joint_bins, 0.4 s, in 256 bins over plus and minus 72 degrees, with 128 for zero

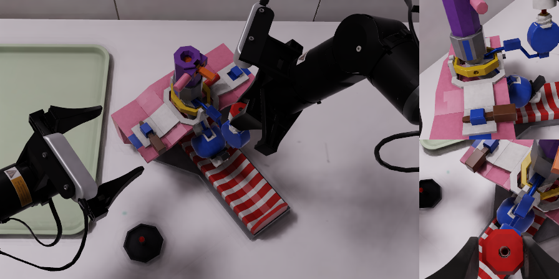R joints 26 101 -81 30 58 -60, 322 -40 214, 8 55 -83, 96 -26 -8, 28. L joints -1 82 -20 64 -54 -21, 283 137 197, 60 -74 -31, -80 -59 -15, 98. Camera -28 -8 864, 43 2 -90, 2 -100 -1

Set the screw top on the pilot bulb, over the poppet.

128 128 129 128 127 127 46 128 128 128 128 128 128 254
